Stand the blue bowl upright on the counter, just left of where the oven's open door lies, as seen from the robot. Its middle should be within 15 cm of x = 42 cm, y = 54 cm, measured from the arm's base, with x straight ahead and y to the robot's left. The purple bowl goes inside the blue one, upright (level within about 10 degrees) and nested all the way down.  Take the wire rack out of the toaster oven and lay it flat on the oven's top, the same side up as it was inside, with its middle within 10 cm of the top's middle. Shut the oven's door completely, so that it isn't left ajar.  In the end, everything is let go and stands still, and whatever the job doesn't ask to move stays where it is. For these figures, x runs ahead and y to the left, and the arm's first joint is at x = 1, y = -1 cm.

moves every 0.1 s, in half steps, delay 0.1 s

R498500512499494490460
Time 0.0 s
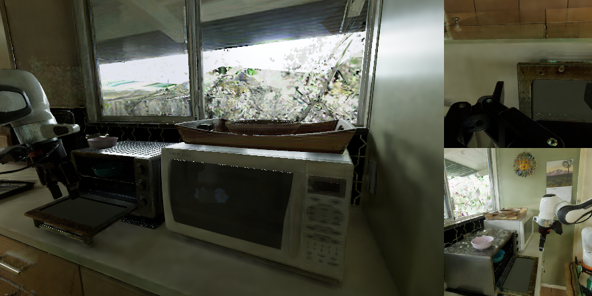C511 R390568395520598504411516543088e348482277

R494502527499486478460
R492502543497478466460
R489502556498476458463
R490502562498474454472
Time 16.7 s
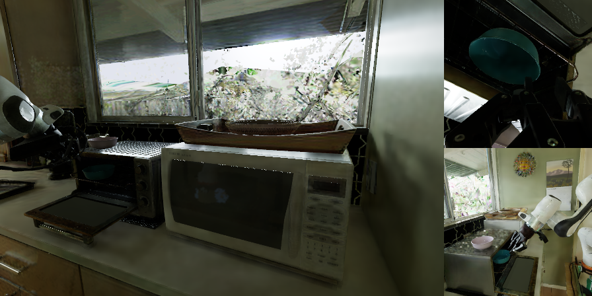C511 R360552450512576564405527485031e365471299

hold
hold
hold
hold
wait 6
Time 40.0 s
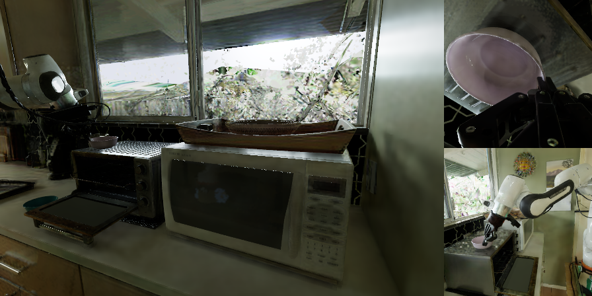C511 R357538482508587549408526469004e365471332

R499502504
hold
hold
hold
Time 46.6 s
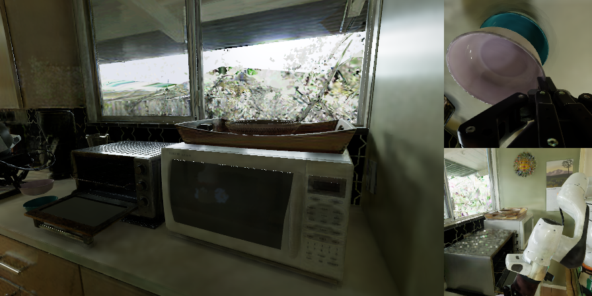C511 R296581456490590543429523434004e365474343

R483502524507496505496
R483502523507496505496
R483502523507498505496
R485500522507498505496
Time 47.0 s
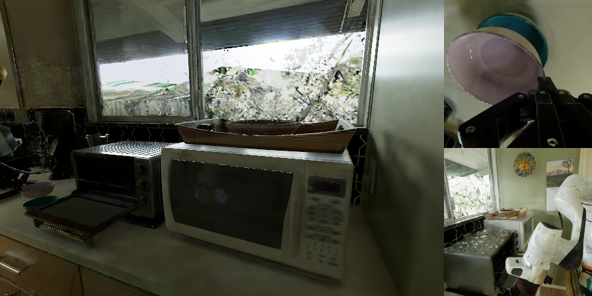C511 R296584456489590543430523433004e366475346

R485494524507498505496
R485488524507498505496
R487484524506498503496
R487482524506498503496
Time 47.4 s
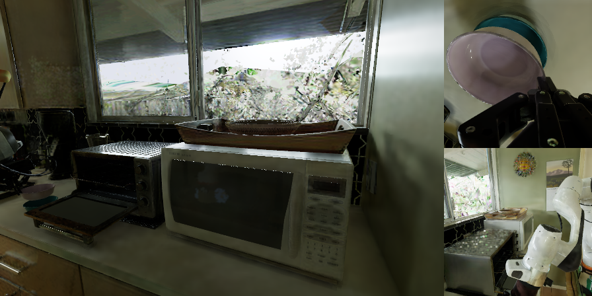C511 R295586456488590543430523433004e366476347

R487482524506498503496
R489484522505498503496
R490488517
R494494513
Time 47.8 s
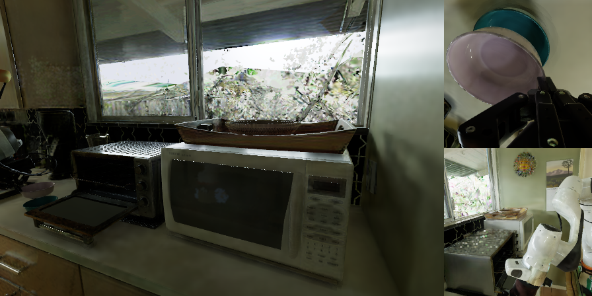C511 R294584458487589545430524433004e366476348

R495498507
hold
hold
hold
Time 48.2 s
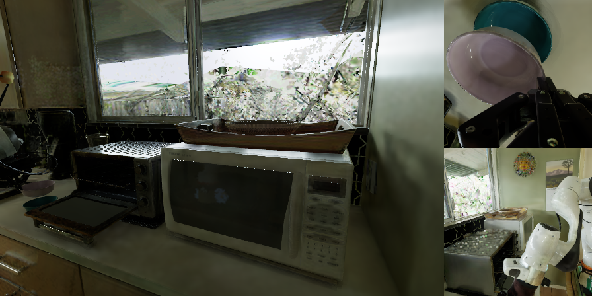C511 R293584459486588545430523433004e367476349

hold
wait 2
R502518500502500498496
R502536500
R502536498
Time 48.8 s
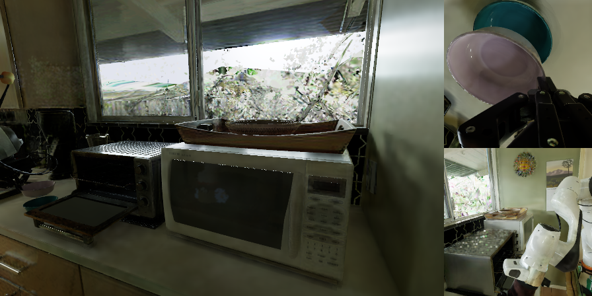C511 R294584459487588545430524432004e367477349

R498544498
R496542501
R496536501
R494532503
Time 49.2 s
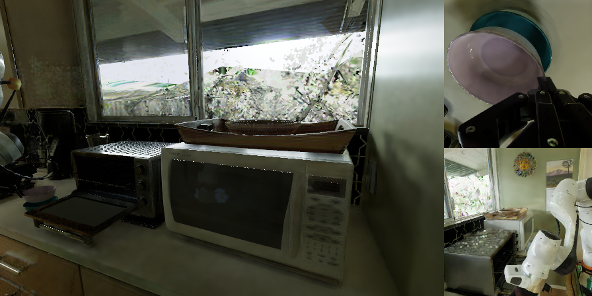C511 R294591459488588545431525432004e367478353

R494526503
R494522503
R494520503
R494514503
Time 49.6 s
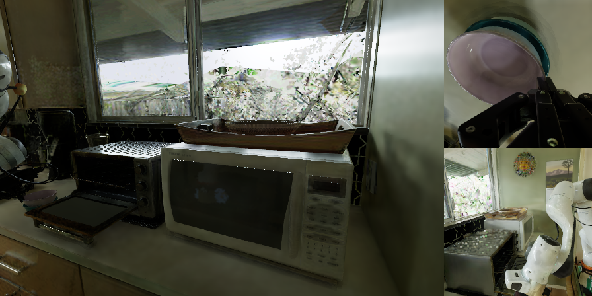C511 R294595459488588545431525432004e367480356

R494514503
R497514505
R496510503
R496506503
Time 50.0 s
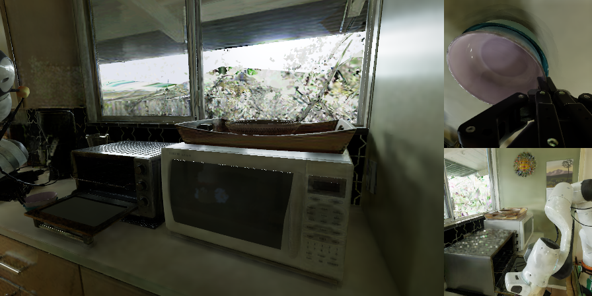C511 R294597459488588545431525432004e367481357

R494502503
R494500503
R496498503503502504525
R496500503502502502525
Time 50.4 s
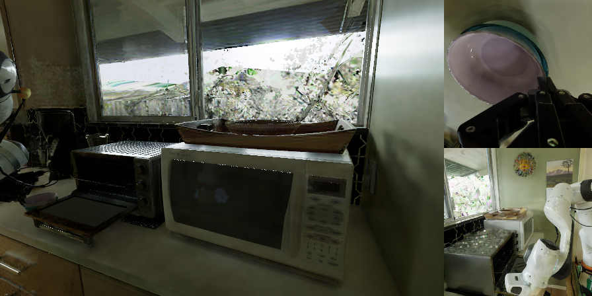C511 R294598459487588545431525432005e367481358

R500500500500502502522
R500500500500502500512
hold
hold
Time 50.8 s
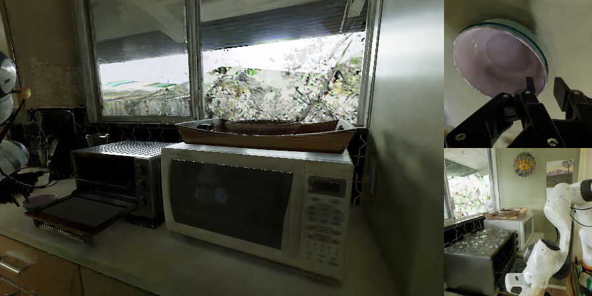C511 R294598459487588546430525433028e367481358

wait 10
R505472489
R507442481
R520416467505504489526
R540400456511508474526
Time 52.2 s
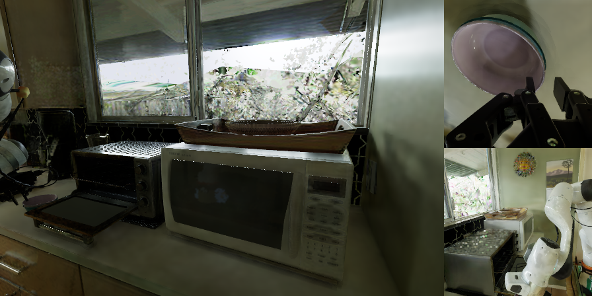C511 R292595459486588546429523434030e367480356

R561414447517512459523
R573430442520516451514
R577446443523522448500
R576456447525522448500
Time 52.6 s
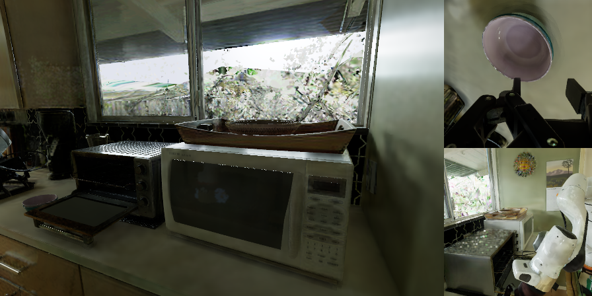C511 R297583455502585552430539439055e363474343

R572462454525522448500
R569464456524522450500
R569466460524522450500
R570466462524522450500
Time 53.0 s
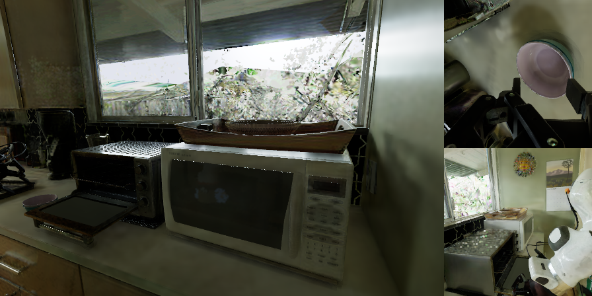C511 R305577450528575560437562453055e359472335

R576470464524522450500
R578474463524520450500
R584482464522520453500
R590492466520520453500
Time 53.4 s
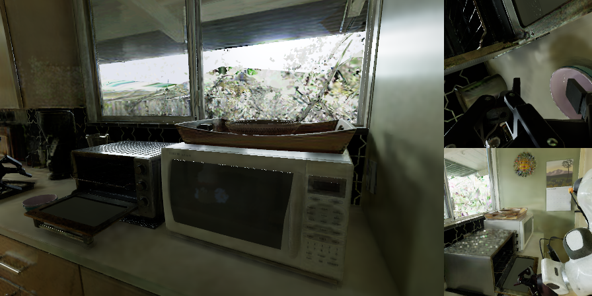C511 R316571446552556564451581469055e357472334

R597502471516518455500
R599508474514518458500
R586514480509514464500
R586518482508512469500
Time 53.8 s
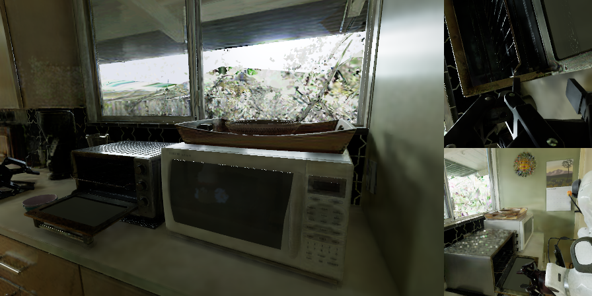C511 R329568443569536563467593483055e357473337

R591520484506512471500
R599520485508512471500
R581520485505508475500
R581520487503508477500
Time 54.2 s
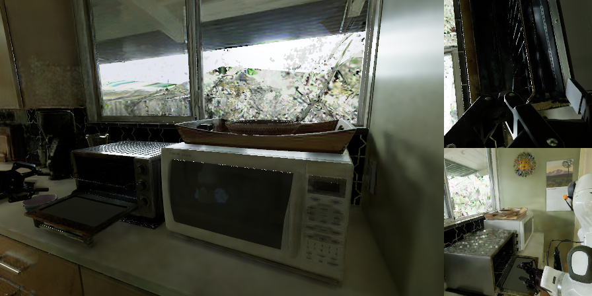C511 R342570442577522560480597490055e358475343

R585520486503510475500
R597518489504512473500
R577518490503508479500
R578522497502506484500e508512527
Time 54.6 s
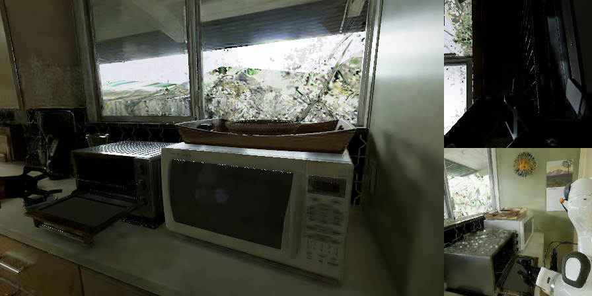C511 R354571441581511557491599495055e359476347

R581518505502506484500
R569512505502506488500
R564510510501504490500
R558510512499502492500
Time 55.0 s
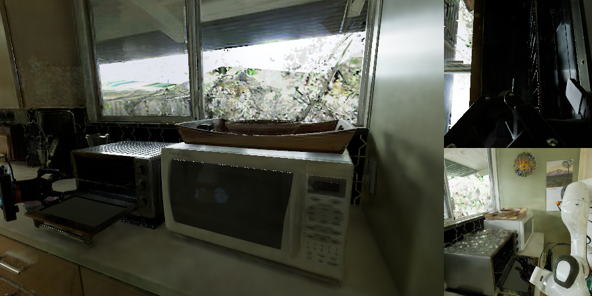C511 R364572443583504555497600498055e361478351

R561508518499502494500
R567510521499502494500
R552514513
R548518512
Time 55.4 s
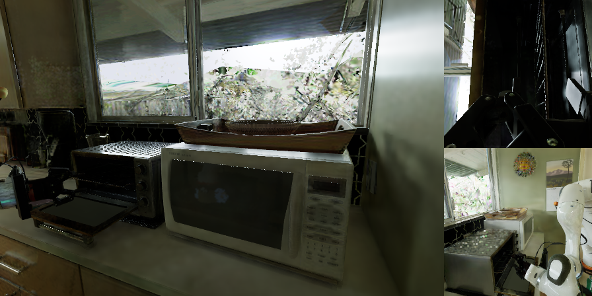C511 R371571447584499554500600501055e362478352

R542518510496500501500
R542518512
R533518508
R533520508
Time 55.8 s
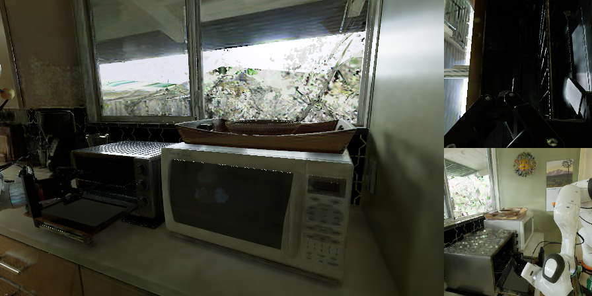C511 R376571450584497554501600503055e364479353

R529520506
R527520506494500501500
R529520506
R529520506
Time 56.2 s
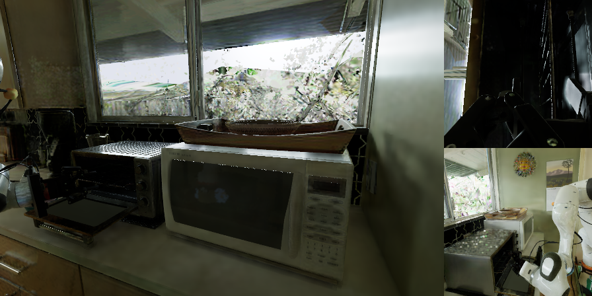C511 R379571452584497555502600503055e365479354

R529520506494500503500
R525520505494500503500
R519520504494500503500
R514522500492500503500
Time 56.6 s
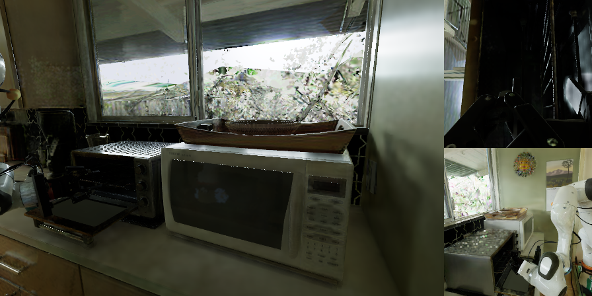C511 R381571453584496555502600504055e366479354

R512522498493502505500
R512522498493502505500
R512520498492502503500
R510516497494502503500
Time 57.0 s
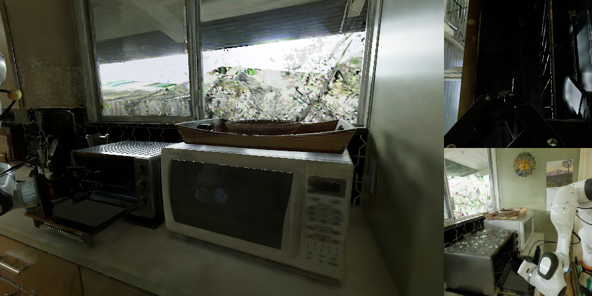C511 R382571453584497555502600503055e366479354

R506512497
R500506498
R497502496
R498498498
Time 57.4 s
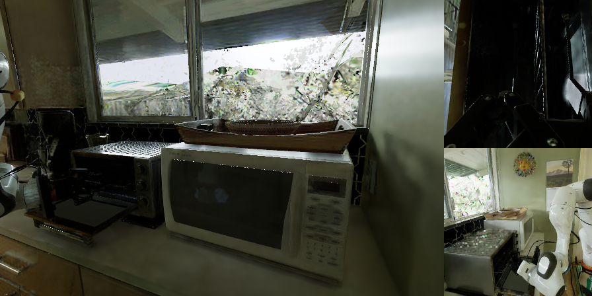C511 R383574453584499554500600502055e367479355

R498498498
hold
R502498498
R502498498
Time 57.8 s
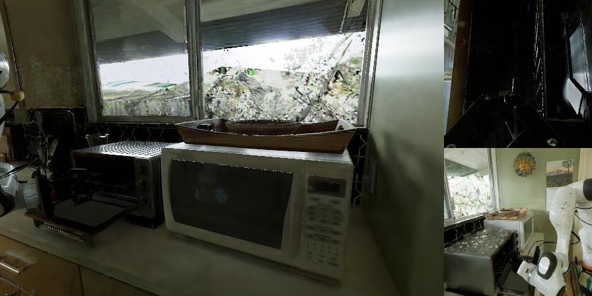C511 R383574453584499554500600501055e367479355

R502498498
R502498498
hold
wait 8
R500498498500500500460
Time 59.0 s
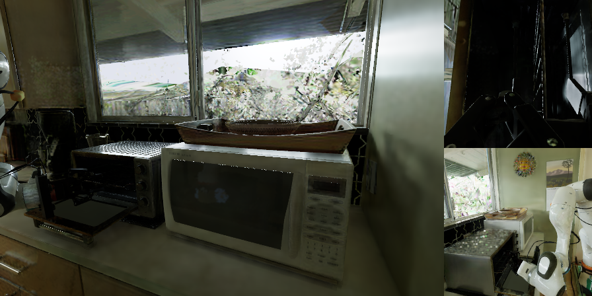C511 R383574453584499554501600501055e367479355

R500500498500500500460
R500498498500500500460
R500498498500500500460
R500498498500500500468
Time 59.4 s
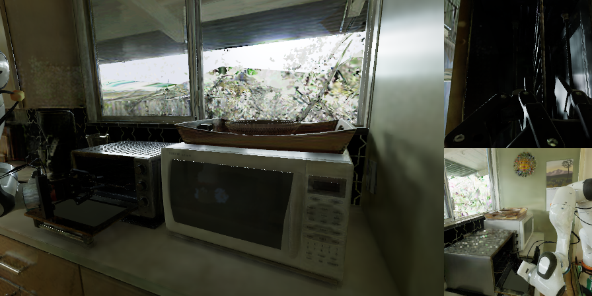C511 R383574453584499554501600501026e367479355

R500498498500500500478
R500498498500500500488
R500498498500500500494
R500498500500500500494
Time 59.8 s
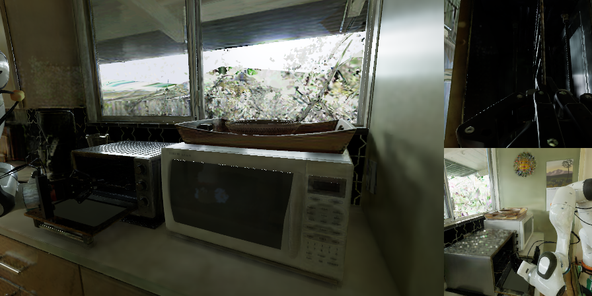C511 R383574453584499554501600501006e367479355

R494500485500500500494
R488502471
R479502448
R471502433
R465502418
R462502410
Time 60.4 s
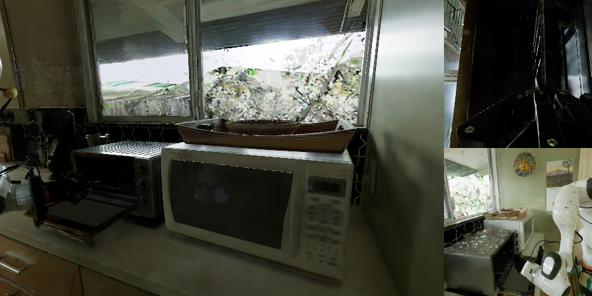C511 R381574447585500553501600499006e365478352

R461502406
R461500406506496499494
R461500408506496499494
R461500408506498501494
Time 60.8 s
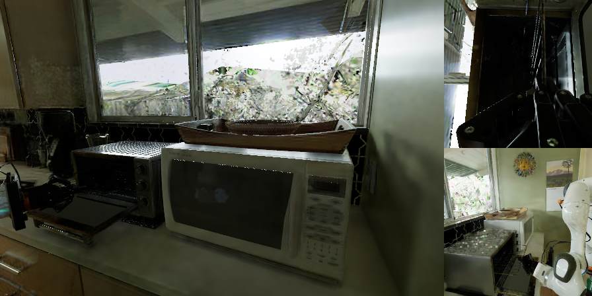C511 R376574434585500553501600498006e362475345

R459500409506498501494
R461498408506498501494
R460496411506498501494
R462496410508498501494
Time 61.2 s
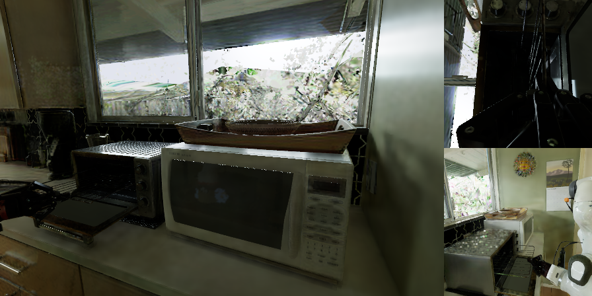C511 R370575421585501553501600498006e358474339

R460492413508496499494
R460490415508496499494
R460490415508496499494
R458488417508496501494
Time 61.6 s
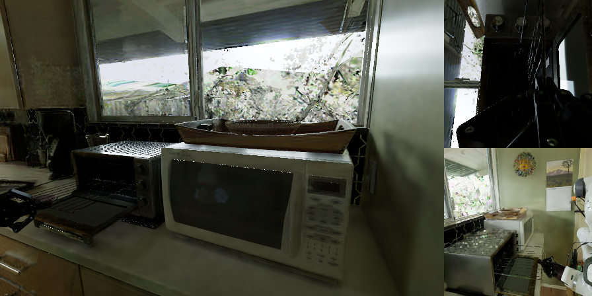C511 R365576407585501553501600497006e355472333

R462470430510498499494
R468454444510498499494
R477424465510498499494
R485398480510496499494
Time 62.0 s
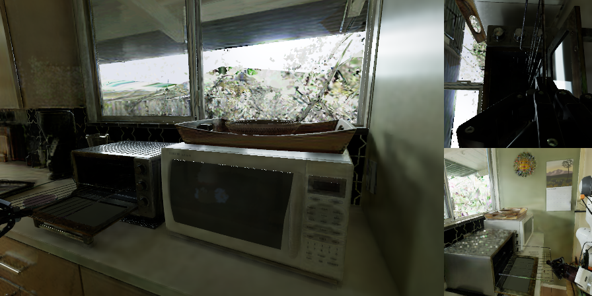C511 R361575396585501553500600497006e354472324

R489364493508496499494
R494338499506494499494
R499322504506494501494
R503316504506494503494
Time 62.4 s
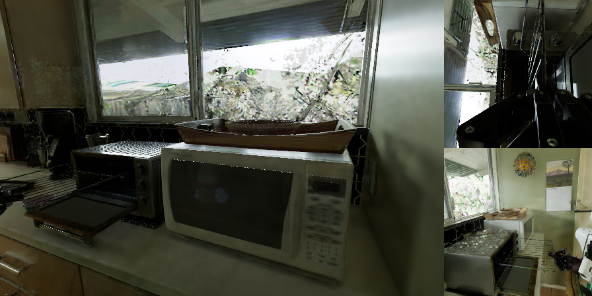C511 R360559394585499552502600498006e357472302

R512336513505494503494
R519360522503494504494
R515410522502494502494
R509446521502494498494
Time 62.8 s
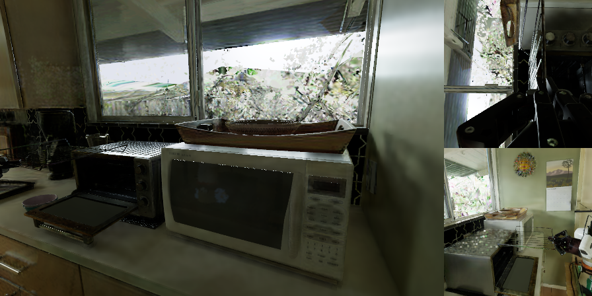C511 R362537395585500552500600500006e368478278

R498474516501494496494
R492488515501494496494
R490490515501494496494
R488488516501494496494
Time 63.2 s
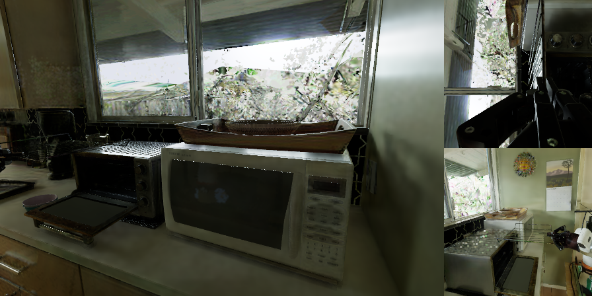C511 R364534395585500552500600501006e370480274

R490490514500494498494
R491494509
R495498507
R496500503
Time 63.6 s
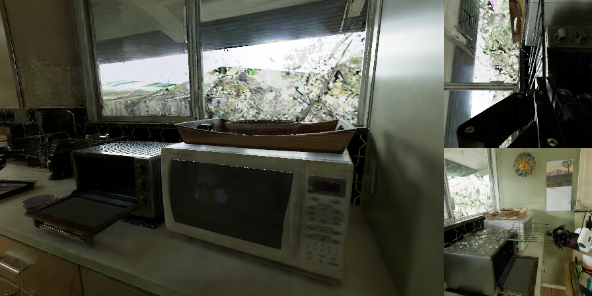C511 R363532397584499554501600501006e370480274

hold
hold
hold
hold
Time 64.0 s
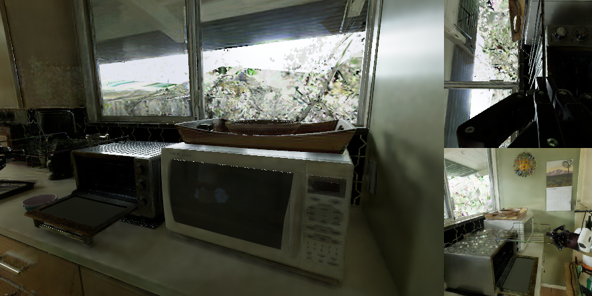C511 R363532397584499555501600501006e371480275

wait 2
R514500526
R527500553
R527502553
R537506566
R540508573
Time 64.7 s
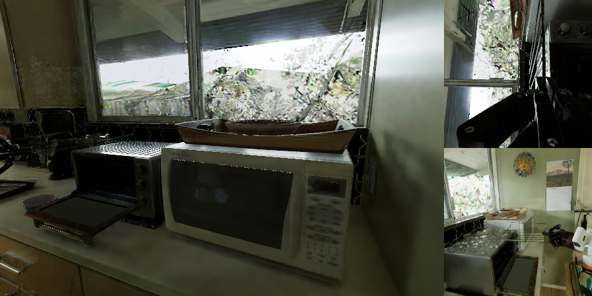C511 R365532403583499556502600500006e370479277

R544508585
R549512592505504503494
R549514594505504503494
R549516596505502505494
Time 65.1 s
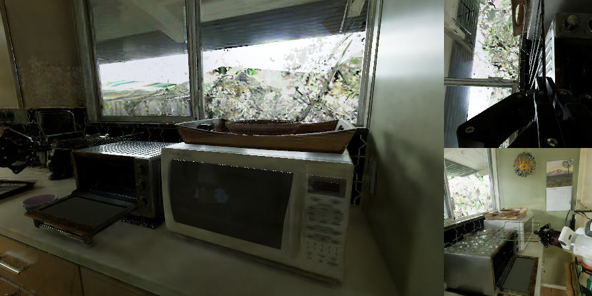C511 R371531414583498555503600499006e366476283

R547516597505502505494
R547514597505502505494
R545514597505502505494
R545516597503500506494
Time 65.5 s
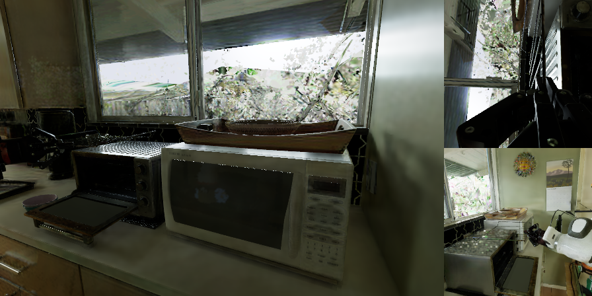C511 R379532427584497555504600499006e362472295

R544518599503500506494
R543518595503500506494
R529516569505500505494
R522530558505500507494
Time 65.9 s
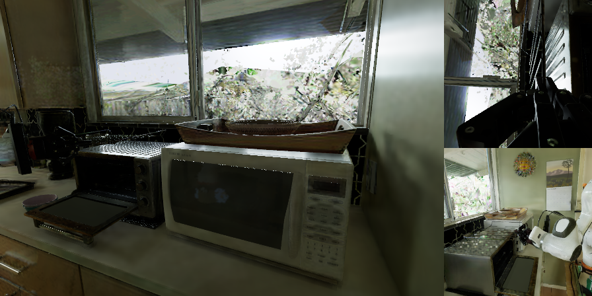C511 R386533440584497555504600499006e362470306

R514538546505500507494
R514542543505500505494
R513538535505500505494
R511536525505500505494
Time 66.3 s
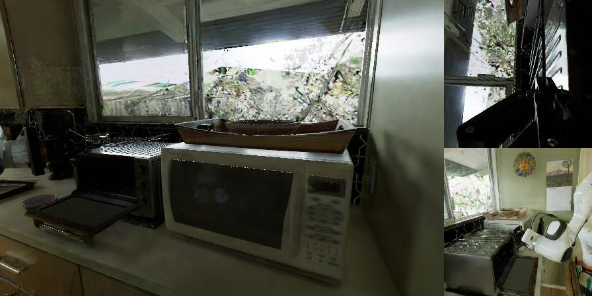C511 R388537446584499555503600498006e362469315

R506532515506500503494
R503526510506500503494
R503524504506502503494
R502520502508502503494
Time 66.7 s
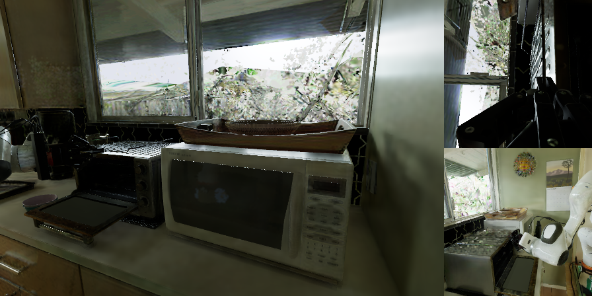C511 R389542449583500555502600498006e363469320

R504518501508502501494
R502518502508502501494
R502514500508502501494
R502508500508502501494
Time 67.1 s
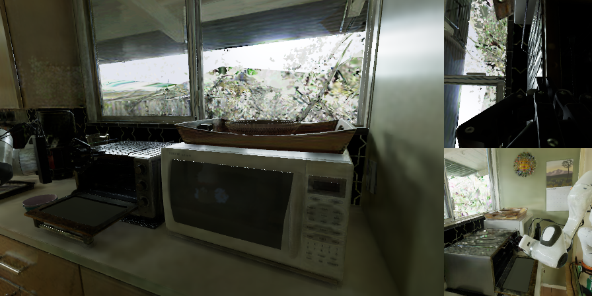C511 R389545449584500555501600498006e363470323

R500502500508502501494
R500498498508502501494
R500498498506500501494
R500498498506500501494
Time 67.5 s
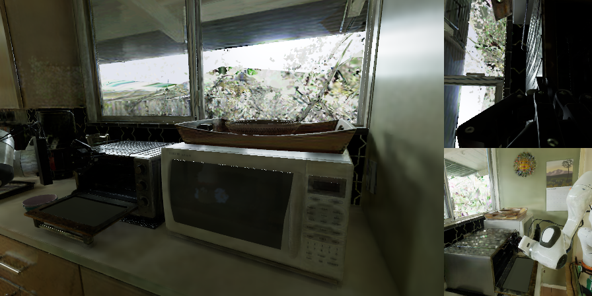C511 R389545450584500555501600498006e363470324

hold
hold
hold
hold
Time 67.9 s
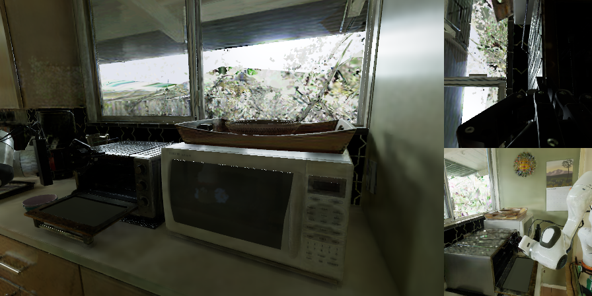C511 R389545450584499555501600500006e363470324

hold
R502500498500500500534
R502500498500500500534
R500500498500500500531
